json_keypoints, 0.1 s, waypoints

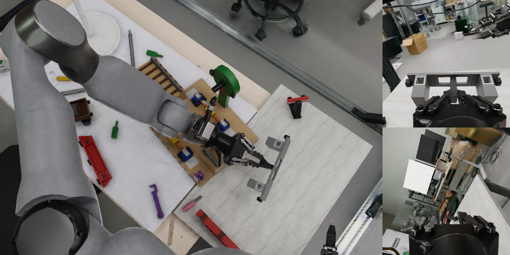R 377 -173 145, 91 39 -11, 4 -37 -93, 33. L 417 44 108, 31 -86 -42, -95 -23 -23, 12. Camera 91 35 1016, 29 24 -93, 64 -77 0
{"right": {"points": [267.7, -220.0, 158.5, 376.2, -163.3, 169.6, 378.4, -182.8, 120.2]}, "left": {"points": [379.8, 146.4, 157.5, 402.0, 40.0, 104.0, 432.2, 47.4, 111.3]}}

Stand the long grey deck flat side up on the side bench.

{"right": {"points": [268.5, -220.0, 157.6, 376.4, -162.3, 169.4, 379.3, -182.5, 119.7]}, "left": {"points": [375.7, 147.8, 147.4, 406.4, 42.1, 98.6, 425.2, 48.4, 100.8]}}
